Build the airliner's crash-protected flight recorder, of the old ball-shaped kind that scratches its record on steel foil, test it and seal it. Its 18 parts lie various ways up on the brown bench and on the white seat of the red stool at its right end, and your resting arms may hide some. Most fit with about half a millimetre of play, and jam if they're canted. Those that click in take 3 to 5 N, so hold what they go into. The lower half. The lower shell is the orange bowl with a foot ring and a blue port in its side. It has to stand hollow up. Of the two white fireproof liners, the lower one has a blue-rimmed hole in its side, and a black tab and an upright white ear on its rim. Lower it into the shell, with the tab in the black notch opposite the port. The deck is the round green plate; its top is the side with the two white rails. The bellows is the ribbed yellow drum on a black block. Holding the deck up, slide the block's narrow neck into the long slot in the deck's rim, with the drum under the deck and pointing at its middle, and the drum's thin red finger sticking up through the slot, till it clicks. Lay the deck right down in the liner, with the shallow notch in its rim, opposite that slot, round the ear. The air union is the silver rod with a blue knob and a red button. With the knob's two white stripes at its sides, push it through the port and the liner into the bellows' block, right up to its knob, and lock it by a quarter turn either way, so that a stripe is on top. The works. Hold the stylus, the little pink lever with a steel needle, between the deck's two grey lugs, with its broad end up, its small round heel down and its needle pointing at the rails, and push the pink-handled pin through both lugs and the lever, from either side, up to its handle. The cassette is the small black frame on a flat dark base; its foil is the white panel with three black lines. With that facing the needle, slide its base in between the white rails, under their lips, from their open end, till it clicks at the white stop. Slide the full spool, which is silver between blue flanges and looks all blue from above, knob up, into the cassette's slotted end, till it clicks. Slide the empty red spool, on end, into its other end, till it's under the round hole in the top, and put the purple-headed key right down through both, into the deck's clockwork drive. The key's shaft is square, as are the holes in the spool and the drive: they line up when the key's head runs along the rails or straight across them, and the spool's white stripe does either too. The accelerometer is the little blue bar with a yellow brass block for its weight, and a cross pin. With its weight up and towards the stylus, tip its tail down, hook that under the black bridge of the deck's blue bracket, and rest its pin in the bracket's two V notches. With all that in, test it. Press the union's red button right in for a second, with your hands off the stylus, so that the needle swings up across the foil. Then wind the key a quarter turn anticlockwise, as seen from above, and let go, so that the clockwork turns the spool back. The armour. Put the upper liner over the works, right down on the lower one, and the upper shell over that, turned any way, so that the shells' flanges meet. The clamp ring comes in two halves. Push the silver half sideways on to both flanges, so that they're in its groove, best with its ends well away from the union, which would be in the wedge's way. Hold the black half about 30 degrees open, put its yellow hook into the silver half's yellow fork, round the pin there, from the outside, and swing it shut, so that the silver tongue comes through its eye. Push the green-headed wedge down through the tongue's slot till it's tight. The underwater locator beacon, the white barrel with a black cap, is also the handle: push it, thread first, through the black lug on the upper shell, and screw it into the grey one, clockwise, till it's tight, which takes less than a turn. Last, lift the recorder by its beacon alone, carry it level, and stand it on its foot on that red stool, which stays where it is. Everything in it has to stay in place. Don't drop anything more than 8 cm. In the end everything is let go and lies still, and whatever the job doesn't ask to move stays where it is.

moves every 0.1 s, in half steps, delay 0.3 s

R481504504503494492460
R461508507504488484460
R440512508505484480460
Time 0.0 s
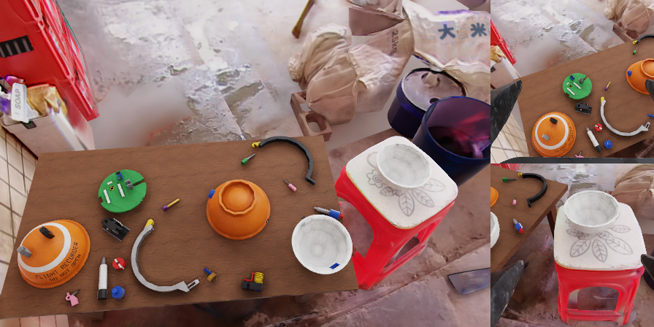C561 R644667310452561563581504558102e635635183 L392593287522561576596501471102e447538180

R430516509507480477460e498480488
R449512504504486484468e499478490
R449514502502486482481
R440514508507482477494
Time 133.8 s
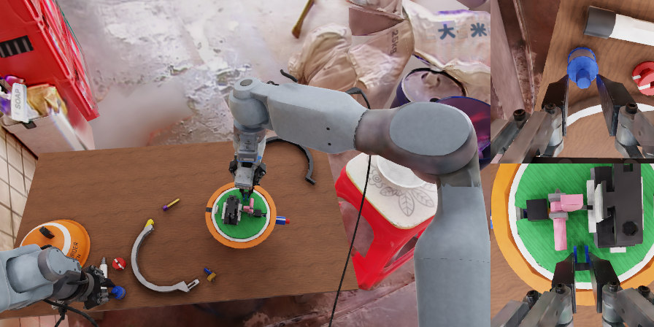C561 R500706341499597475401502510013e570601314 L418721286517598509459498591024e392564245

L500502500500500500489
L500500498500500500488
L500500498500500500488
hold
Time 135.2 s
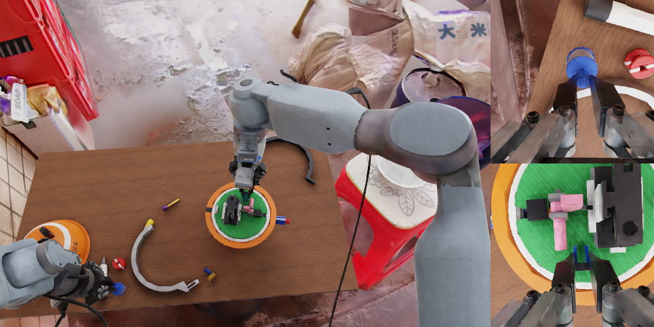C561 R500706341499597475401502510013e570601314 L423713288515598510449499586012e396559242

L563482524500482500490
L563482526500482500490
L565480527500478500490
L561482524500482500490
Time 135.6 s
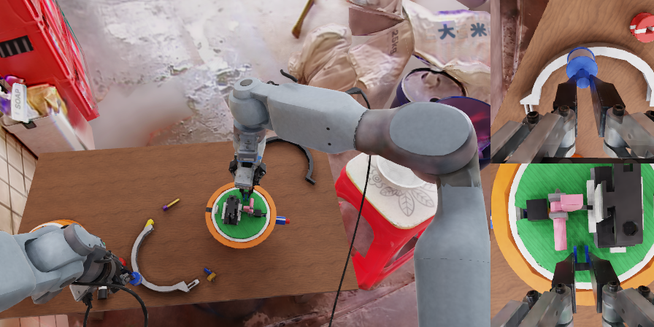C561 R500706341499597475401502510013e570601314 L433709294512598513436498577012e398557245

L561482524500482500490e541484544
L565482529502478500490e554476549
L557482526502482502490
L559482524500482500490
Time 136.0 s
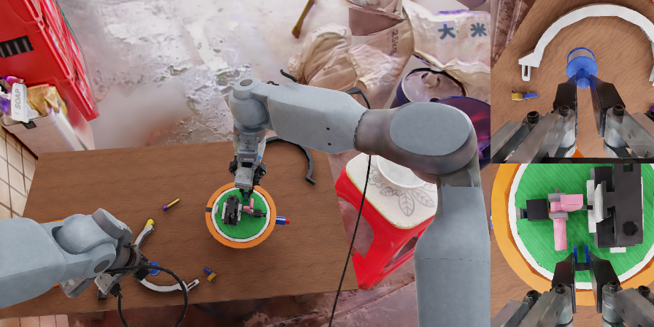C561 R500706341499597475401502510013e570601314 L445705299510599514423498564012e401557251

L563482528500478500490
L559482530502480500490
L559482530504480501490
L563480530502478500490
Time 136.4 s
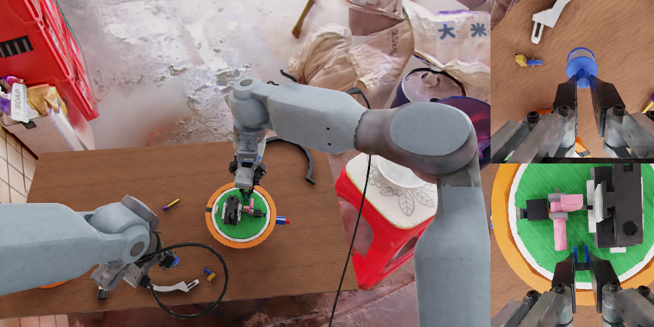C561 R500706341499597475401502510013e570601314 L456701304506599515413498550012e411553259

L559482530502482500490
L560480534504480499490
L562480532504476499490
L558482532504480501490
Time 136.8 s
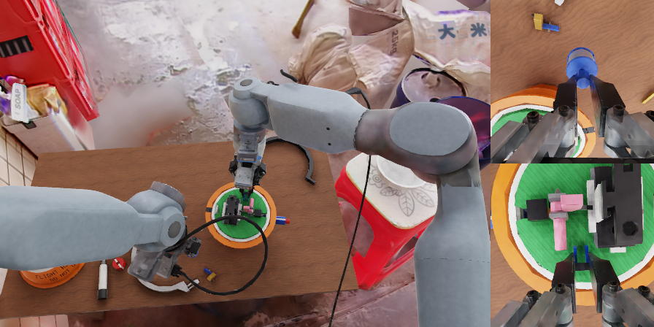C561 R500706341499597475401502510013e570601314 L467697309503598517406497535012e422551265

L553484527502484500490
L545486524502486498490e509514523
L539490523502488498490e495520524
L534494515500488498490
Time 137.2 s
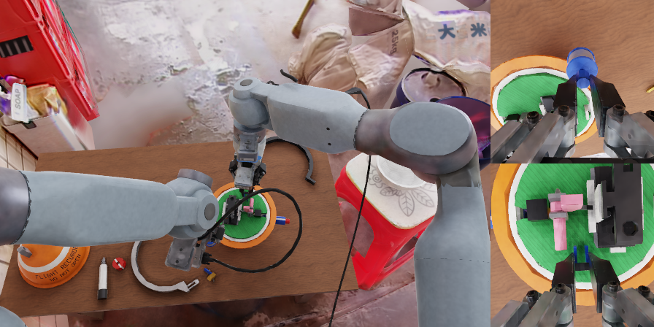C561 R500706341499597475401502510013e570601314 L478694314500598519402497519012e431549270

L527494512502492500490
L517502508e488522519
L511510506500498498490e475532523
L512514502498496498490
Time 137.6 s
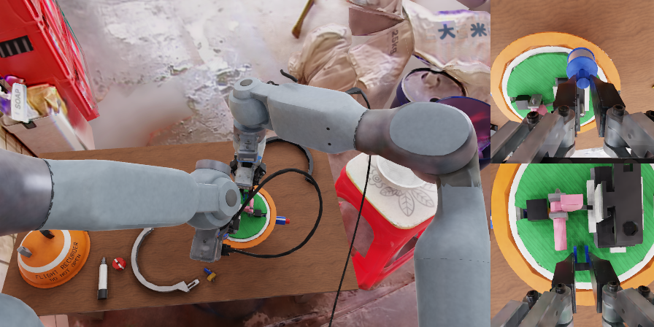C561 R500706341499597475401502510013e570601314 L484692317499598520401497511012e432552274

L507512505
L507510505502498500490e486524518
L508510503e480528518
L510510499
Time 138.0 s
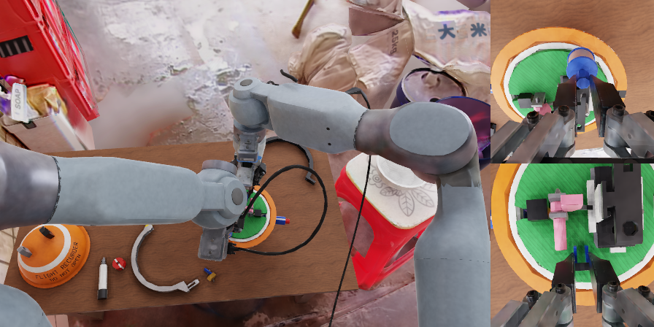C561 R500706341499597475401502510013e570601314 L485695318499598520400497509012e431556277

L506506501
hold
hold
hold
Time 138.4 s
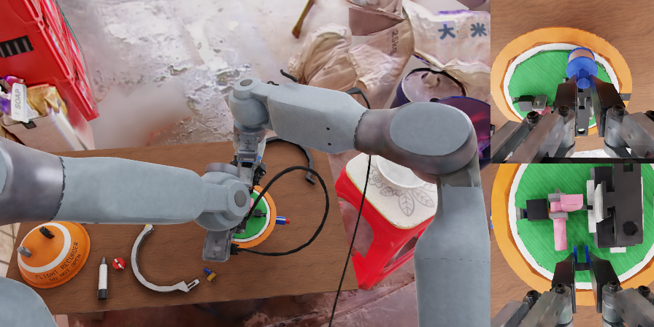C561 R500706341499597475401502510013e570601314 L486696318498598521400497508012e430559279

L503500510
L502500516
L500500514
L498502512e479518507
L499502510e475522509
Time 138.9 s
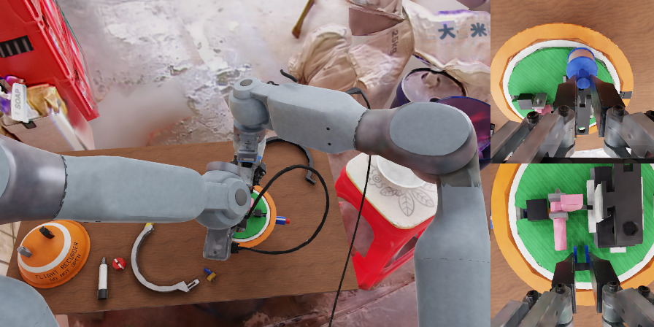C561 R500706341499597475401502510013e570601314 L487696320498598521400497508012e429560280

L503502508
L503502506
L501504506
L501504508
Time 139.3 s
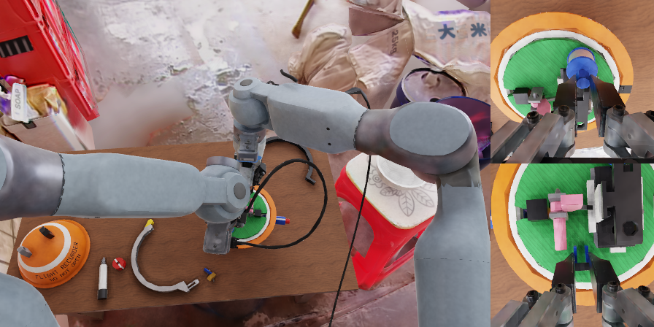C561 R500706341499597475401502510013e570601314 L486697322499598521400497508012e427562281

L501502510e487514506
L501502508e485514504
hold
hold
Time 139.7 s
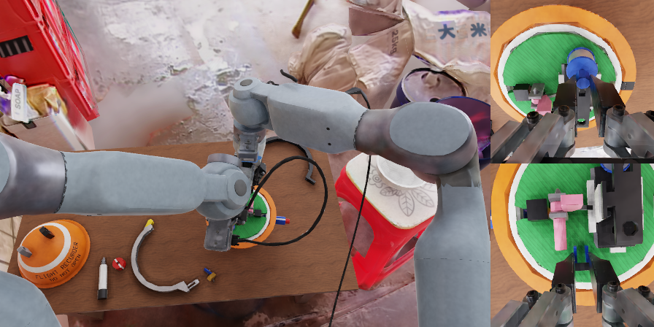C561 R500706341499597475401502510013e570601314 L487697324498598521400497509012e427563282

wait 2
L499502508
L500502514
L500502514
L500502512
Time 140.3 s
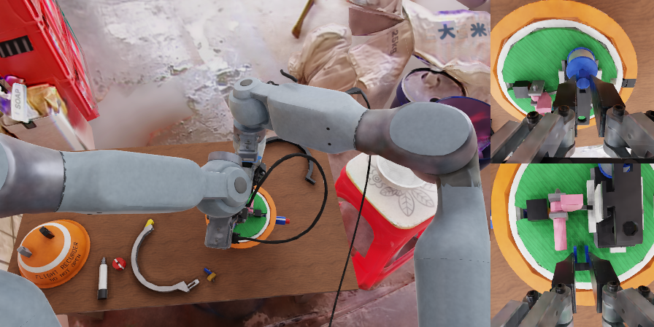C561 R500706341499597475401502510013e570601314 L487697324499598521400497509012e426565283

L500502514e489512505
L500500516e489516507
L502502514
L502502516
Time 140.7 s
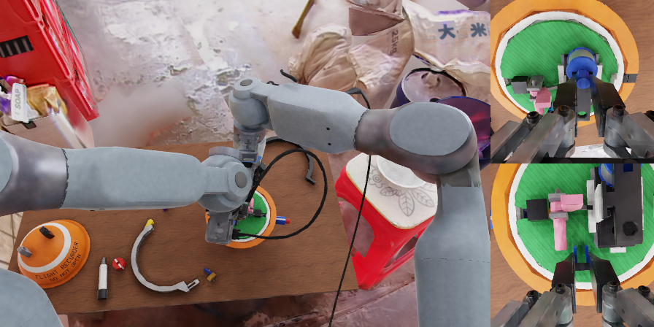C561 R500706341499597475401502510013e570601314 L487697327498598521400496509012e426566283

L501502510
L501502506
L501502504
L501502504
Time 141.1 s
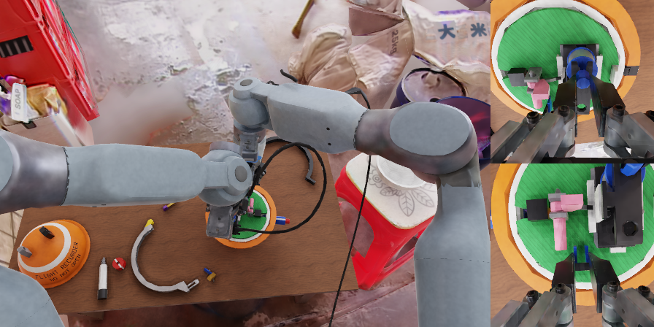C561 R500706341499597475401502510013e570601314 L487697329498598521400497509012e425567284

L501502504
L501502504
L501502504
L501502504
L501502504
L501502504
L501502504
L501502504
L501502504
L501502504
R500500500500500500514 L500500502500500498514
R498500500500500500512 L500500500500500500512
R500500500500500500509 L500500500500500500510
hold
R503476508500502500500 L499474494
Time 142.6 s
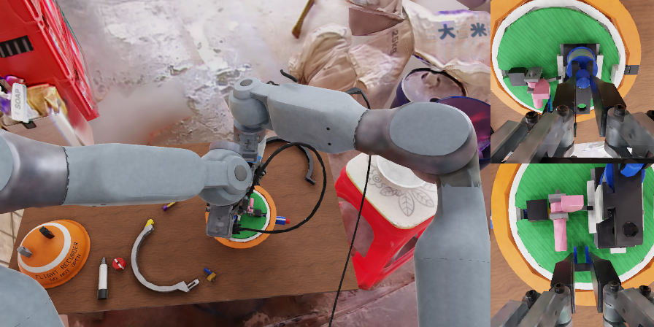C561 R500706341499597475401502510022e570600314 L487697329499598521400497509021e425567284

R506450517500506502500 L496450487
R510452517503516506476 L470458484506510503526
R518470514505526509476 L444480479509516505526
R520484503503522508487 L445496471505514505518
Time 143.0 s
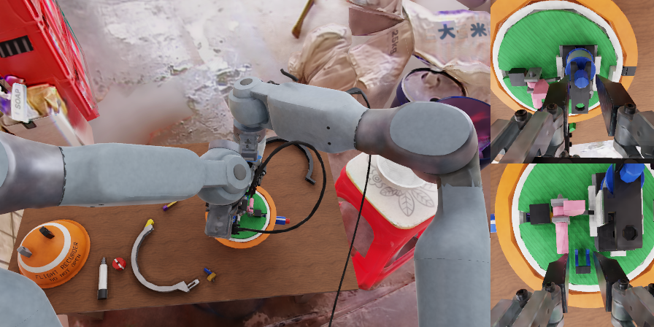C561 R500703341499596474401502511023e572599313 L487693328499598520400497509023e423566282

R516490498501520508500 L447508473503514504505
R519494496501524508500 L439516474505516505500
R521496497503524508500 L433522471503514504500
R514498498501514504500 L463514477502508502500e477498475
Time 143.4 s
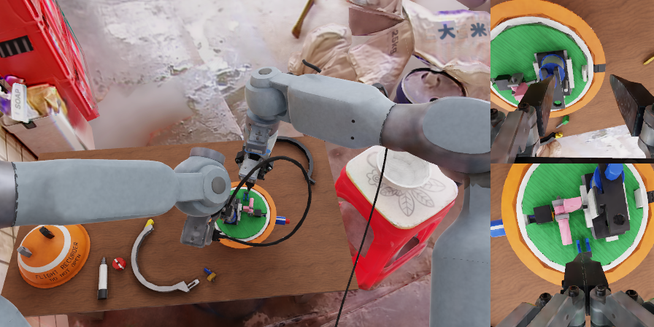C561 R503698342489597477404495527000e581596311 L476691325498596526402492520049e414564274

R514498498499514506500 L462512481500508502500e477496473
R514496498501520508500 L444514481502514502500
R522496499501524508500e551490478 L431520475500512502500
R512498498499514506500 L460514479498506502500
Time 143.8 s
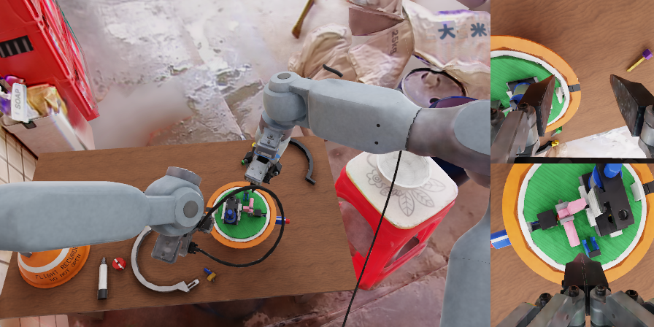C561 R504698341481596479409490539000e590595308 L466694321498596529405489528049e406565268

R516498498499514506500 L462512481498506502500e481500473
R514498498499522508500 L448514481498512502500
R521498497499524510500 L433520475496510501500
R514498498499514506500 L460512485496506501500
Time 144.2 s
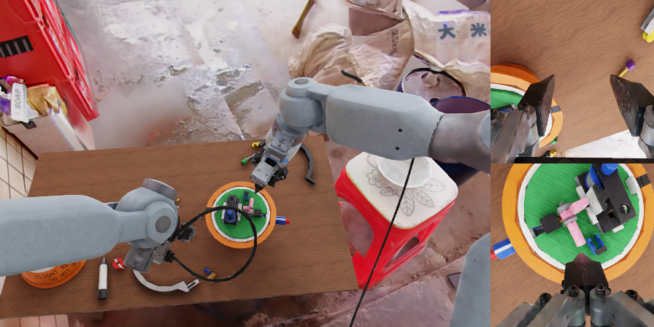C561 R507698340473595482415485551000e597594305 L456697318499596529407488536049e398568261

R514498498497514506500 L460512483494506501500e499484478
R512496498497520510500 L445514485494512501500e500480470
R520498499496524512500 L428518481494512503500
R514500498497514506500 L455510488496506501500
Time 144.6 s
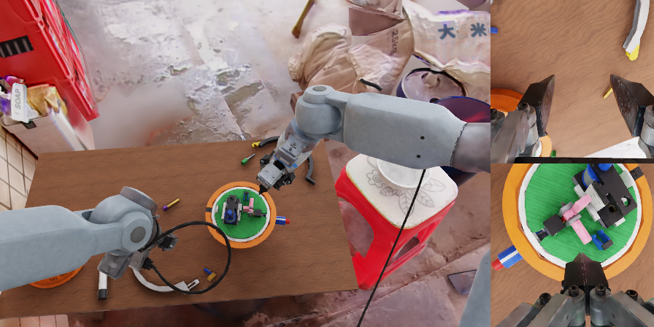C561 R509698339466593485423482561000e605595302 L447701314501597526411489544049e392569254

R515500496497514506500 L457512486494508499500e519470492
R515498496497520510500 L445516485492516501500e531458496
R521498497494522511500 L422518480489514505500
R513500496495514507500 L453510490494506501500
